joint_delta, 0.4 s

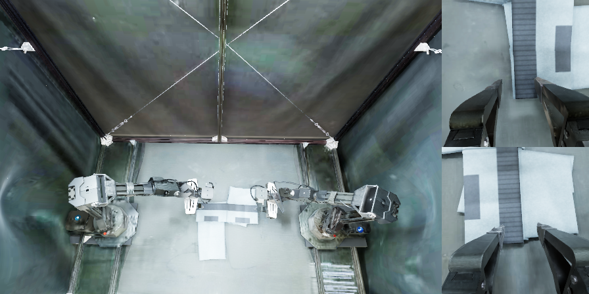R joints -27 -13 62 75 15 -91, 84 -168 52, 3 63 -78, 100 -6 -2, 36. L joints 17 4 35 -16 25 30, 94 77 50, 1 -46 -89, -100 1 -1, 37. Camera -225 13 1247, 45 -1 -89, 1 -100 2

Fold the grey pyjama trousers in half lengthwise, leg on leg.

R511535496643490362501 L499519505484478516501
